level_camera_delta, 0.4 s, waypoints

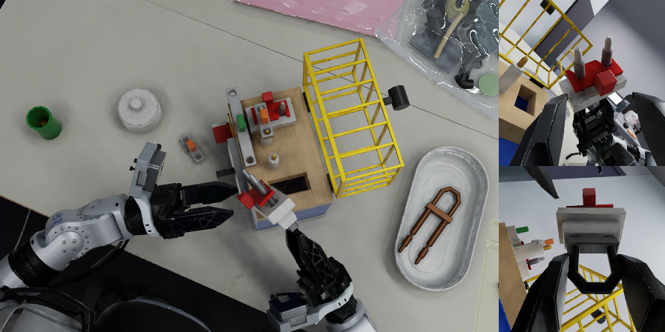R 62 782 112, -48 -52 71, 31 -86 -41, 37. L -28 754 152, 97 -24 10, -10 -72 -69, 51. Camera 940, 0 97 26, 100 0 0

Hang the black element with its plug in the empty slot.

R495489507484480528463 L496492506508507504501
